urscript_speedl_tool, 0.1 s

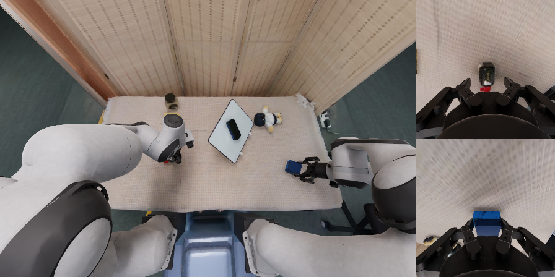R 478 818 157, -45 86 23, -46 0 -89, 64. L -188 789 233, -19 98 -9, 39 -1 -92, 85. Camera 854, -1 93 38, 100 1 0

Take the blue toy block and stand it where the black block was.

speedl(in_tool([0.000, 0.000, 0.000, 0.00, 0.00, 0.00]), a=5) # right
rq_move(184) # right
speedl(in_tool([0.000, 0.000, 0.000, 0.00, 0.00, 0.00]), a=5) # left
rq_move(0) # left
